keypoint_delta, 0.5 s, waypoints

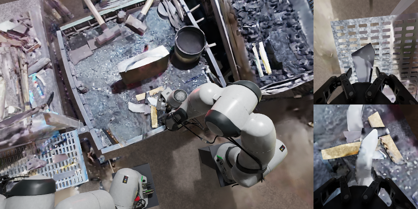R 69 1270 220, -15 99 1, 14 1 99, 76. L -759 1056 -250, 0 100 -1, -25 1 97, 84. Camera 1304, 0 98 18, 100 0 0

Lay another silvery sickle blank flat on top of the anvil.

R494511502499502498499500507 L500500500501500496499500504
